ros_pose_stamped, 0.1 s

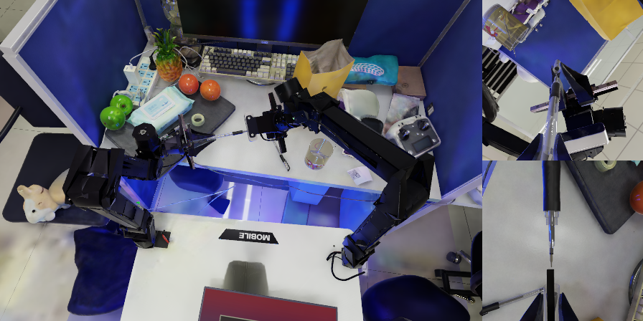R 324 -18 183, 31 47 -83, 83 30 47, 10. L 275 135 177, 33 -94 0, 62 22 76, 8. Camera -176 14 894, 47 3 -88, 9 -100 1
right_pose: {position: {x: 0.3241, y: -0.0183, z: 0.1829}, orientation: {x: 0.516, y: 0.805, z: 0.294, w: 0.001}}
right_gripper: {position: 0.0102}
left_pose: {position: {x: 0.2751, y: 0.1354, z: 0.1772}, orientation: {x: 0.612, y: 0.356, z: -0.131, w: 0.694}}
left_gripper: {position: 0.0084}

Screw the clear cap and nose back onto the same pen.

right_pose: {position: {x: 0.3262, y: -0.0179, z: 0.1869}, orientation: {x: 0.517, y: 0.802, z: 0.299, w: 0.003}}
right_gripper: {position: 0.0000}
left_gripper: {position: 0.0000}
